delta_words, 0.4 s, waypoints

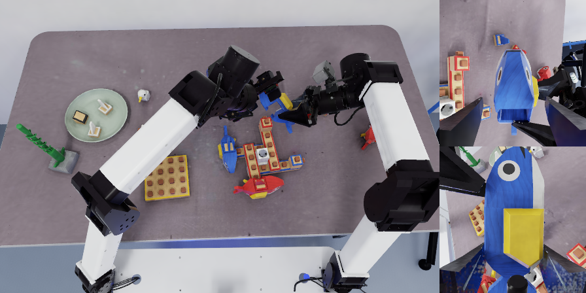R 166 642 380, -85 53 5, 36 50 79, 48. L 113 598 387, 61 69 39, 71 -69 11, 59. Camera 866, 1 91 41, 100 -1 0

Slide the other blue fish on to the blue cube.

R tipaway 0 close 46 L right 10 down 11 away 7 tipaway 0 close 40
